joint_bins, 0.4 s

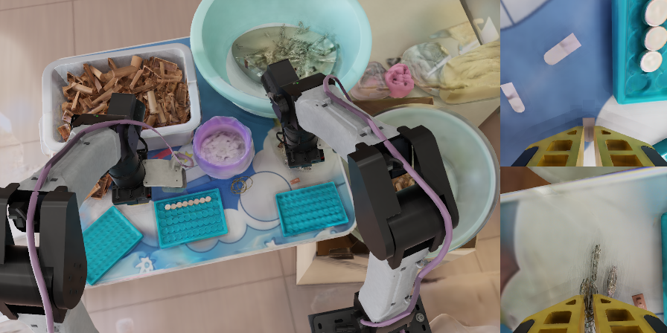R joints 13 109 73 -53 11 107, 340 -185 40, 5 -18 -98, -100 6 -6, 6. L joints -14 112 72 -53 0 78, 324 150 19, -5 1 -100, -100 4 5, 6. Camera -1 -12 857, 38 -7 -92, -18 -98 0

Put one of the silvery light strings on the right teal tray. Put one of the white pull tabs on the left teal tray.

128 125 132 120 128 128 0 128 128 129 127 129 128 4
